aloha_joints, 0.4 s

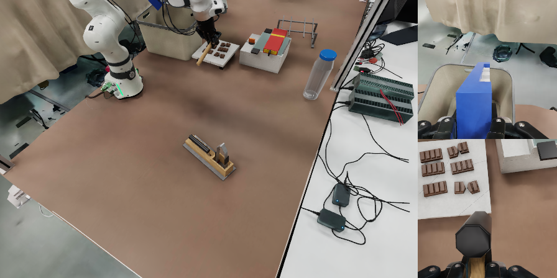R joints 20 -18 13 -151 30 141 -74, 356 -242 226, 2 32 -95, 100 -8 -1, 19. L joints -46 0 -23 -113 -46 96 112, 12 -11 390, -72 -11 -69, -19 98 4, 33. Camera 862 -1147 851, -31 50 -81, 88 48 -3
[-0.804, -0.005, -0.395, -1.967, -0.795, 1.683, 1.948, 0.37, 0.347, -0.307, 0.232, -2.627, 0.532, 2.464, -1.297, 0.21]

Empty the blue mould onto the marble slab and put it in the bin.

[-0.827, 0.018, -0.421, -1.897, -0.697, 1.688, 1.960, 0.01, 0.347, -0.307, 0.232, -2.627, 0.532, 2.464, -1.297, 0.00]
